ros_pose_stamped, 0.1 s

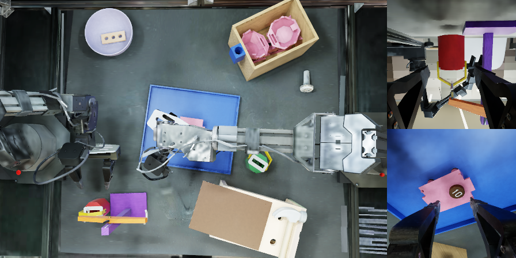R 55 39 61, 11 -10 -99, 55 83 -2, 38. L -99 278 76, -95 -1 -30, 1 -100 0, 60. Camera 0 -8 853, 7 3 -100, 1 -100 -3
right_pose: {position: {x: 0.0548, y: 0.0389, z: 0.0612}, orientation: {x: 0.287, y: 0.955, z: -0.032, w: 0.070}}
right_gripper: {position: 0.0379}
left_pose: {position: {x: -0.0994, y: 0.2775, z: 0.0764}, orientation: {x: 0.808, y: 0.001, z: -0.590, w: 0.003}}
left_gripper: {position: 0.0598}

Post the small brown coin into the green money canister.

right_pose: {position: {x: 0.0527, y: 0.0438, z: 0.0684}, orientation: {x: 0.290, y: 0.955, z: -0.021, w: 0.065}}
right_gripper: {position: 0.0386}
left_pose: {position: {x: -0.0996, y: 0.2778, z: 0.0763}, orientation: {x: 0.808, y: 0.000, z: -0.589, w: 0.002}}
left_gripper: {position: 0.0602}
